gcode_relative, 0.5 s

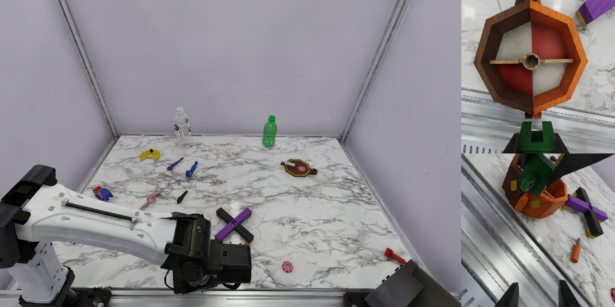R -38 -18 54, 83 34 -44, 55 -66 52, 30. L 45 68 89, 26 4 -97, 21 -98 1, 30. Camera -174 1 659, 77 -1 -64, 0 -100 1

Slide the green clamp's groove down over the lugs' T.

T1 G91 G1 X-0.2 Y0.4 Z0.0 A0.1 B0.1 C0.0 S30.6
T2 G91 G1 X-0.1 Y0.3 Z-0.4 A0.1 B-0.1 C0.0 S18.5
